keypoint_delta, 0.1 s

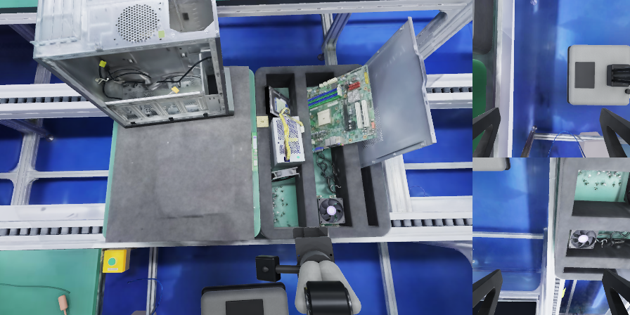R 156 563 -90, 19 98 1, -6 0 100, 89. L -21 566 -271, 42 91 3, 7 0 -100, 89. Base. Camera 770, -1 97 23, 100 1 0

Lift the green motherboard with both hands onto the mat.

R500500500500500504500500496 L500500500500500500500500500 B509498500
